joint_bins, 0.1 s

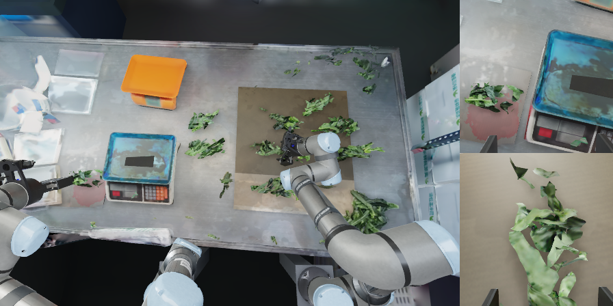R joints -75 -117 -113 -25 114 -57, 592 -173 38, 13 45 -88, 96 -27 0, 87. L joints -27 -78 -98 -81 73 51, 399 622 385, 37 6 -93, 17 -98 0, 87. Camera 298 6 1137, 25 6 -97, 1 -100 -5

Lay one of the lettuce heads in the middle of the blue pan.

128 128 128 128 128 128 253 128 128 128 128 128 128 254
